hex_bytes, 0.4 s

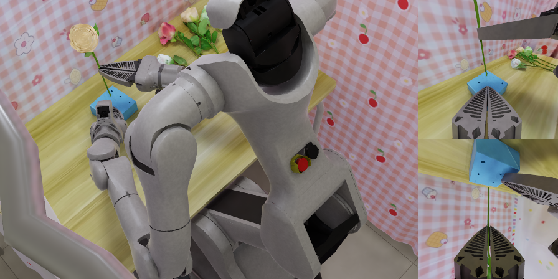R -301 1168 1005, -96 12 24, -24 0 -97, 4. L -290 1297 955, -9 53 84, 99 0 11, 0. Base. Camera 1356, 0 84 55, 100 0 0

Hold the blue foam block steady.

84284182D7F07937F4FFF7F77FE80C800800800FFF800800800
